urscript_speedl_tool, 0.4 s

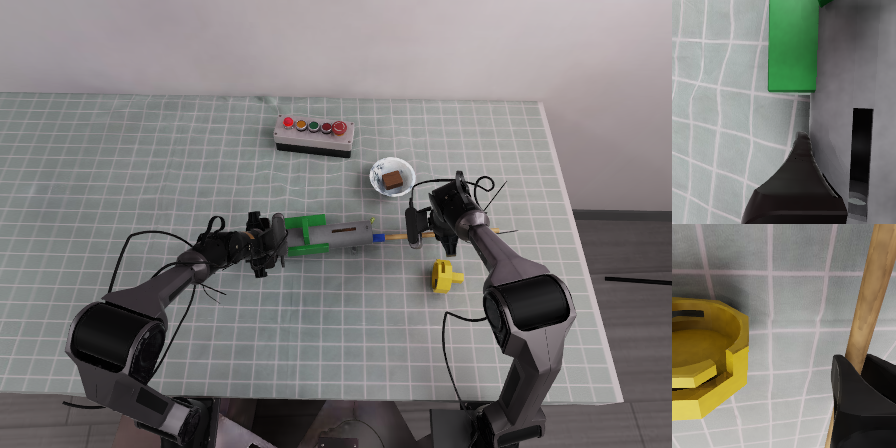R 255 865 383, 22 97 14, -5 -13 99, 11. L -147 875 361, 26 88 40, 12 38 -92, 58. Camera 917, 0 91 42, 100 0 0

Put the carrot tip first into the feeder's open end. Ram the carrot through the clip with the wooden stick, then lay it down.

speedl(in_tool([0.003, 0.001, -0.002, 0.01, -0.05, 0.01]), a=5) # right
rq_move(255) # right
speedl(in_tool([0.000, 0.001, 0.000, 0.01, 0.01, 0.00]), a=5) # left
rq_move(144) # left
